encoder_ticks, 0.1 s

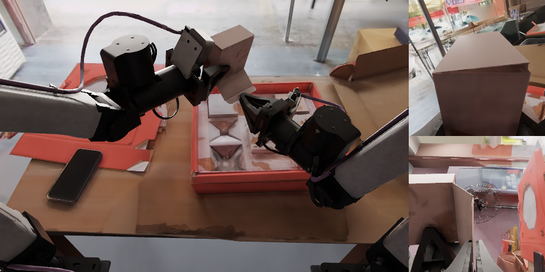R joints 37 89 15 82 -4 90, 296 -73 217, 74 65 15, 12 9 -99, 3. L joints -41 85 45 39 8 15, 330 -13 283, 64 -77 -1, -74 -62 -25, 43. Camera -152 -14 579, 69 4 -73, 3 -100 -3
2468,3057,2218,2984,1997,3076,3,1579,3012,2554,2497,2144,2217,43

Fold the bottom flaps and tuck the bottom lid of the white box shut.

2469,3061,2220,2992,2002,3078,2,1579,3012,2554,2497,2144,2217,37
